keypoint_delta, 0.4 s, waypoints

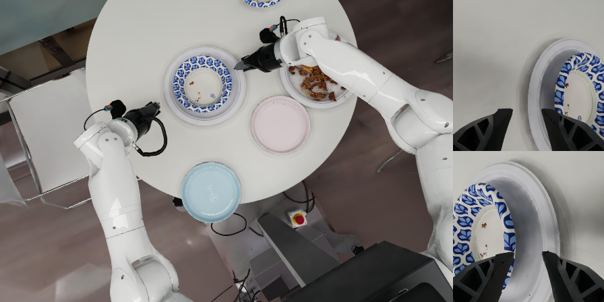R 45 908 347, -65 76 2, 73 62 30, 25. L -214 884 214, 22 81 53, 74 -50 45, 26. Camera 971, 0 100 10, 100 0 0

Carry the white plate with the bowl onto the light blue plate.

R508492521513517509523511523 L500500500496502498503498502
